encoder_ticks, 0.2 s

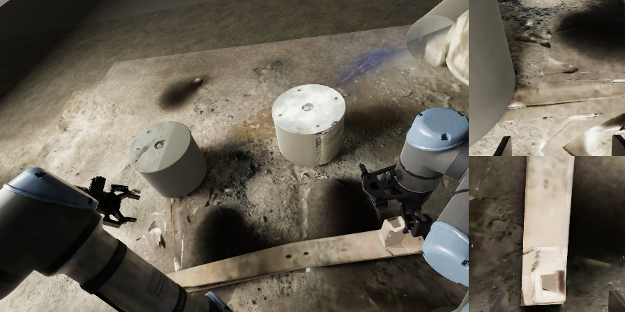R joints -55 -54 -141 -76 90 -53, 263 -279 158, 0 1 -100, 100 -3 0, 88. L joints -46 -121 -91 -94 62 147, 533 458 87, -5 -71 -70, -100 6 0, 87. Camera -2 0 848, 65 9 -76, -15 -96 -24
1426,1439,449,1188,3077,1440,88,1528,673,1009,974,2750,3718,87

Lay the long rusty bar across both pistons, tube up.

1426,1456,429,1185,3072,1436,88,1528,673,1009,974,2750,3718,87
